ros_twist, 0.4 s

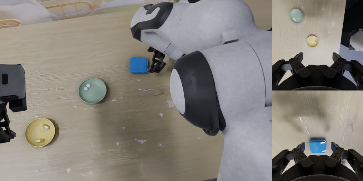R 562 -188 51, 8 33 -94, -97 22 0, 76. L 337 218 310, 2 1 -100, -100 1 -2, 85. Camera 48 -25 983, 40 -8 -91, -21 -98 0

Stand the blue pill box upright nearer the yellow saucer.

right_twist: {linear: {x: 0.003, y: 0.009, z: -0.036}, angular: {x: 0.02, y: 0.00, z: 0.03}}
right_gripper: {position: 0.076}
left_twist: {linear: {x: 0.000, y: 0.000, z: 0.000}, angular: {x: 0.00, y: 0.00, z: 0.00}}
left_gripper: {position: 0.085}
